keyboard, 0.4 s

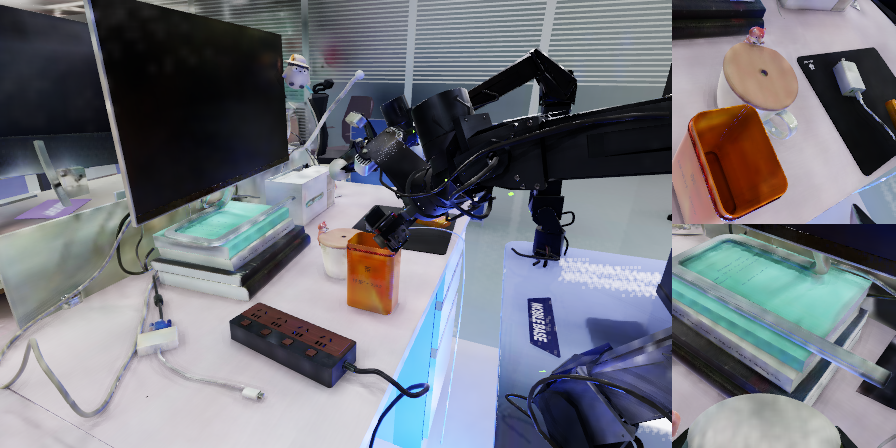R 13 186 880, -89 38 -26, -29 -2 96, 57. L 90 181 541, -28 49 83, 70 -49 52, 75. Camera 377, 0 35 94, 100 0 0

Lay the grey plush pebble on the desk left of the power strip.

R> a7 r7 s111 i1 q26 l3 x36 L> a63 r17 w31 k2 e7 l22 x1
